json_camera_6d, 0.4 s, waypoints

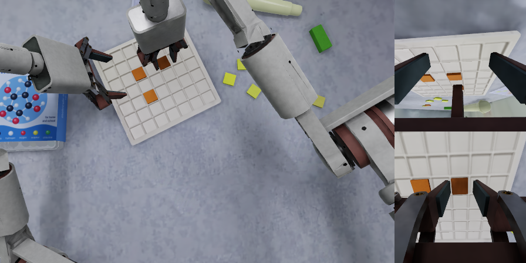R -73 -157 584, -6 12 99, 90 -43 11, 34. L -178 -120 587, 39 -7 92, -37 -93 8, 78. Camera 587, 6 -11 -99
{"right": {"position": [-0.073, -0.157, 0.584], "rotation": [-0.436, -0.897, 0.077, 0.898, -0.427, 0.107], "gripper": 0.034}, "left": {"position": [-0.178, -0.120, 0.587], "rotation": [-0.845, 0.370, 0.385, -0.369, -0.926, 0.080], "gripper": 0.078}}

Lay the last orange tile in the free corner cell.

{"right": {"position": [-0.069, -0.159, 0.568], "rotation": [-0.461, -0.884, 0.075, 0.885, -0.452, 0.108], "gripper": 0.040}, "left": {"position": [-0.179, -0.118, 0.589], "rotation": [-0.848, 0.372, 0.378, -0.370, -0.925, 0.081], "gripper": 0.078}}
